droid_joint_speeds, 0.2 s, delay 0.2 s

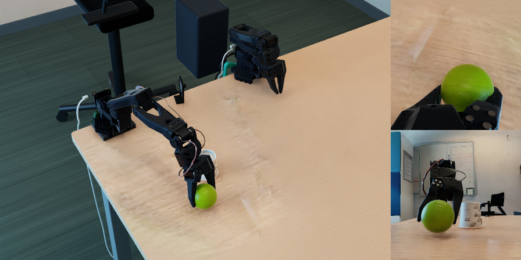R joints -10 54 -48 50 -87, 354 59 31, 54 10 -83, 18 -98 1, 55. Camera 1017 -431 998, -61 42 -68, 56 83 0

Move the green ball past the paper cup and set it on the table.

[0.00, 0.04, -0.11, 0.05, 0.00, 0.31]
